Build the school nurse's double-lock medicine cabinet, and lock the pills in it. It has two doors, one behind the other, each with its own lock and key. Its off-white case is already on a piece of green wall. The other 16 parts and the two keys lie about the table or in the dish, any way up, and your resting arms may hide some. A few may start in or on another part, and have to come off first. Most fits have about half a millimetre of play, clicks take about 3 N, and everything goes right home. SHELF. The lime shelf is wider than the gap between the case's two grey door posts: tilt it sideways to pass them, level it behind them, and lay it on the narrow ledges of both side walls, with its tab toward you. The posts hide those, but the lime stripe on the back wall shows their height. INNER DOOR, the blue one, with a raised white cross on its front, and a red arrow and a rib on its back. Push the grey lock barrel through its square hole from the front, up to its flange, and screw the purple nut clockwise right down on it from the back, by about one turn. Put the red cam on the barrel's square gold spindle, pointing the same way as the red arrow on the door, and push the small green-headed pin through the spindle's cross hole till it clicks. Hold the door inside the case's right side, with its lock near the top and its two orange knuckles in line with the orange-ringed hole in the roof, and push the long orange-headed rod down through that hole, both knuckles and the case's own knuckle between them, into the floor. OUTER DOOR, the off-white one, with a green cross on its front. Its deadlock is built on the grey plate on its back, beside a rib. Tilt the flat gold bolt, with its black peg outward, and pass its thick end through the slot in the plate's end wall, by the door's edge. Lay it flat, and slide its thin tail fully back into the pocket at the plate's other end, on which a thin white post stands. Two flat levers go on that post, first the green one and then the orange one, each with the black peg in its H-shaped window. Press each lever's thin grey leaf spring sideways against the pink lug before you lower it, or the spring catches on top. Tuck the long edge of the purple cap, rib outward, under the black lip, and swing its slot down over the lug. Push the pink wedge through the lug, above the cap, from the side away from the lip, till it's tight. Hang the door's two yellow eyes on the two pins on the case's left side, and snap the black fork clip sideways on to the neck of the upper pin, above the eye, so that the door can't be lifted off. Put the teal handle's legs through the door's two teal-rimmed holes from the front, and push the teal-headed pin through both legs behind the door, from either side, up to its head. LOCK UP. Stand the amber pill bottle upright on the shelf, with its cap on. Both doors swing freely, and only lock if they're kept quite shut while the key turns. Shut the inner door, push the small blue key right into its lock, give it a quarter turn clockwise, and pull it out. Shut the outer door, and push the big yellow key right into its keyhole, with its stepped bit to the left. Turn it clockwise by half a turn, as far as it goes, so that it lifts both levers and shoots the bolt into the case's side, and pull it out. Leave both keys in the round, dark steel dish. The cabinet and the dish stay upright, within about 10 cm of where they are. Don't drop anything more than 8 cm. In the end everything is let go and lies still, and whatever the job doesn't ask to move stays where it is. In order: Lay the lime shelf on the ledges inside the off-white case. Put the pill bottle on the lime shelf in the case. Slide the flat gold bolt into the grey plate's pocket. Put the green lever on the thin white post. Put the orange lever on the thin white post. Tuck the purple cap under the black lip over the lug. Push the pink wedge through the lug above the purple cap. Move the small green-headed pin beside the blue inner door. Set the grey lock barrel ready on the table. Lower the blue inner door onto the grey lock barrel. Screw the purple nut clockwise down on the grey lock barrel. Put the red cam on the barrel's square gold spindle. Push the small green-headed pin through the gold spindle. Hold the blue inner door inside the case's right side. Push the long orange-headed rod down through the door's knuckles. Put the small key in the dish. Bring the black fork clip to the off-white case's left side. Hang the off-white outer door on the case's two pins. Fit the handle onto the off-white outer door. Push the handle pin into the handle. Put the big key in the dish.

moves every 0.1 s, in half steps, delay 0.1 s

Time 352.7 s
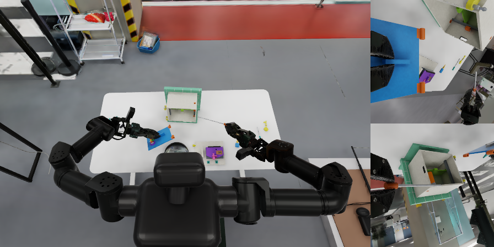C560 R553757394436525573505407537012e625687287 L462782388590543497522447418008e377714319

R474460528508476473490 L519502509489488495493e508518499
R476462530508476473490 L521500507487488494493
R474462530506476471490 L523498507489490493493
R474460532508476471490 L519502507489490493493
